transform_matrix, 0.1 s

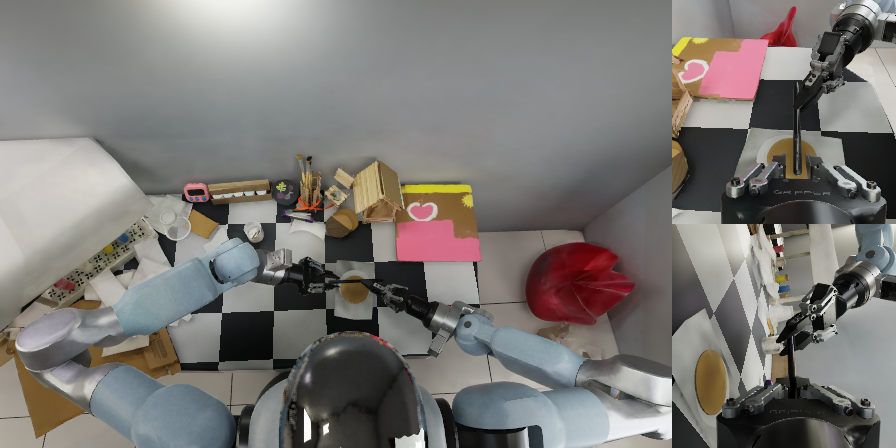R 334 -71 102, 50 86 -9, 17 0 98, 7. L 339 -1 93, 0 -74 -67, -100 0 0, 22. Camera 47 17 1197, 38 -2 -92, -4 -100 1
right matrix: -0.851 0.174 0.496 0.334 0.504 -0.002 0.864 -0.071 0.151 0.985 -0.086 0.102; gripper: 0.007
left matrix: 0.006 -1.000 0.001 0.339 -0.670 -0.005 -0.742 -0.001 0.742 0.003 -0.670 0.093; gripper: 0.022

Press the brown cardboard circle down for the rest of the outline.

right matrix: -0.851 0.173 0.495 0.333 0.503 0.000 0.864 -0.071 0.150 0.985 -0.087 0.102; gripper: 0.000
left matrix: 0.001 -1.000 -0.001 0.338 -0.669 0.000 -0.743 -0.003 0.743 0.002 -0.669 0.095; gripper: 0.023
